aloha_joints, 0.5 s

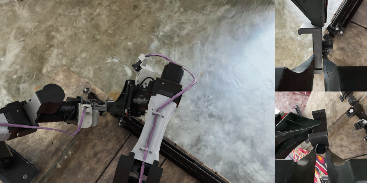R joints 17 122 101 -72 -56 -18, 315 15 164, -26 79 -56, 42 -43 -80, 16. L joints -23 63 28 2 16 35, 288 69 135, 64 -57 -52, -77 -53 -36, 13. Camera 142 -196 1143, 25 18 -95, 58 -81 0
[-0.394, 1.098, 0.489, 0.042, 0.286, 0.610, 0.15, 0.292, 2.130, 1.771, -1.252, -0.973, -0.316, 0.19]

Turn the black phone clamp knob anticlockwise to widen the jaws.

[-0.396, 1.096, 0.483, 0.058, 0.280, 0.617, 0.00, 0.337, 1.941, 1.609, -1.209, -0.954, -1.563, 0.00]
